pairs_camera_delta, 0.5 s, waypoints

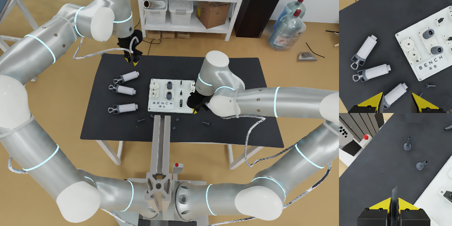R 145 -11 1069, -15 58 80, -60 -69 39, 6. L -190 -260 977, -2 49 87, 85 47 -24, 34. Camera 1034, 3 -49 -87

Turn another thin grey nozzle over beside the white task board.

R: position x=+2 y=-52 z=-29 rotation rx=-10.8 ry=-12.2 rz=+14.9 grip=-6 | L: position x=+5 y=+1 z=-1 grip=+1
